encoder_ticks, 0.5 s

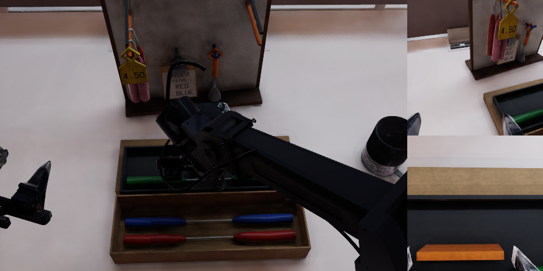R joints 43 123 101 -44 19 37, 403 5 62, 46 1 -89, 4 -100 1, 84. L joints 2 43 27 1 16 4, 310 265 217, 93 -24 -26, -25 -97 0, 64. Camera 4 -1 721, 58 2 -82, 2 -100 -1
2532,3451,3196,1548,2268,2473,84,2068,2532,2358,2056,2230,2089,64

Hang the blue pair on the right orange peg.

2528,3405,3233,1415,2232,2270,85,2068,2532,2358,2056,2230,2089,64
